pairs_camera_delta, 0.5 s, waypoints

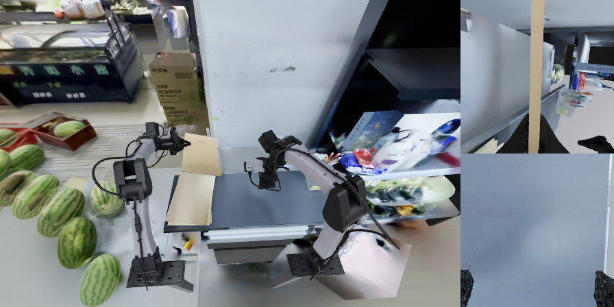R 130 109 841, -28 56 78, -1 -81 58, 88. L -215 -49 990, 83 -4 55, 40 -64 -66, 6. Camera 885, 0 -62 -78

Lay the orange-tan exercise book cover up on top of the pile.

R: position x=-1 y=-5 z=-2 rotation rx=+0.9 ry=-0.3 rz=+0.1 grip=+1 | L: position x=-14 y=+60 z=-58 rotation rx=+1.3 ry=+4.8 rz=+6.8 grip=-6
